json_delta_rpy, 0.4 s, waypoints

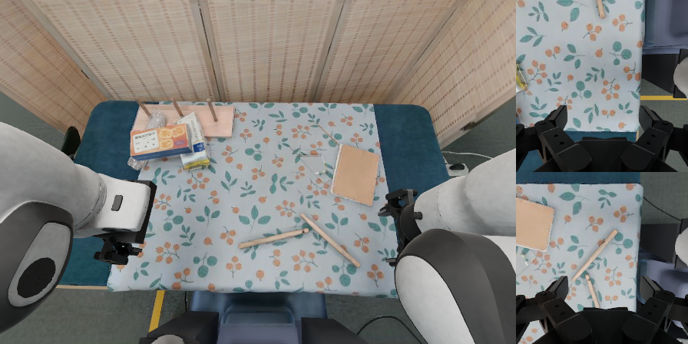R 326 -251 293, -2 1 -100, -100 1 2, 85. L 323 253 295, -1 0 -100, -100 0 1, 85. Camera 254 3 766, 40 3 -92, 5 -100 -1

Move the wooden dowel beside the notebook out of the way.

{"right": {"position": {"x": 5.8, "y": 7.7, "z": -27.8}, "rotation": {"roll": 0.0, "pitch": -0.1, "yaw": -9.5}, "grip": 0.87}, "left": {"position": {"x": -0.2, "y": -31.0, "z": -16.1}, "grip": 0.92}}
